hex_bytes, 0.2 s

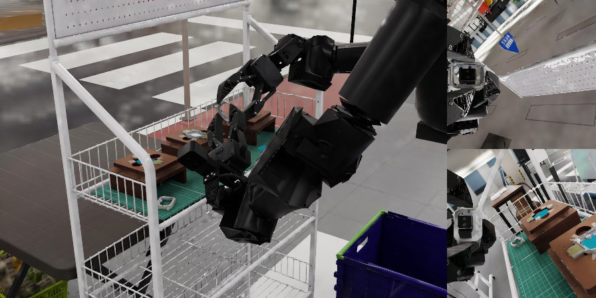R 8 420 1264, -61 41 -67, 63 77 -10, 50. L 4 421 1257, -3 -47 88, 72 -62 -30, 36. Camera 624, 0 38 93, 100 0 0

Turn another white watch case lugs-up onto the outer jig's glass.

7FE8098038008008009B180A8007FE800806805BC8
